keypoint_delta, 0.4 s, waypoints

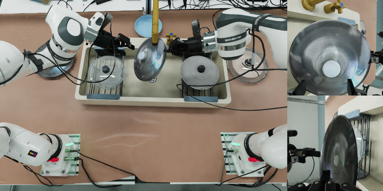R 89 709 470, -94 34 4, 34 94 -2, 4. L -83 707 468, 75 66 0, 66 -75 -4, 71. Camera 1035, -2 95 32, 100 2 0

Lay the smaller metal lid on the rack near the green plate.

R501501498502504499499496499 L545531498496507507500499503
